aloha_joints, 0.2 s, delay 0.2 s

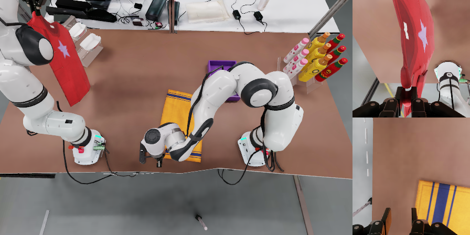R joints 52 39 48 -114 -30 139 24, -120 63 63, -14 0 -99, 99 6 -14, 32. L joints -8 16 9 -58 17 47 19, 461 611 555, -46 23 -86, -18 -97 -16, 11. Camera -245 -20 1088, 36 -1 -93, 1 -100 1
[-0.134, 0.280, 0.149, -1.008, 0.293, 0.820, 0.328, 0.13, 0.905, 0.684, 0.835, -1.998, -0.531, 2.419, 0.421, 0.37]

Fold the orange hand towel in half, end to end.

[-0.134, 0.280, 0.149, -1.008, 0.293, 0.820, 0.328, 0.01, 0.828, 0.670, 0.828, -2.011, -0.589, 2.398, 0.148, 0.37]
